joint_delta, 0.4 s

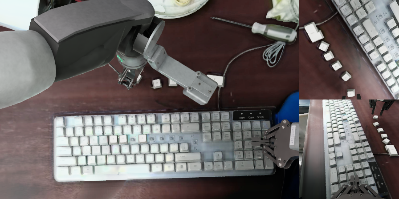R joints -22 48 -9 -106 9 3 55, 274 -131 34, 16 78 -60, 98 -19 1, 0. L joints -96 19 134 -85 -31 20 -47, 418 101 31, 1 1 -100, -85 52 0, 23. Camera 165 80 985, 21 -1 -98, -3 -100 0

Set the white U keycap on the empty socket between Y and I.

R499501499502498504500500 L513506489503508504498501
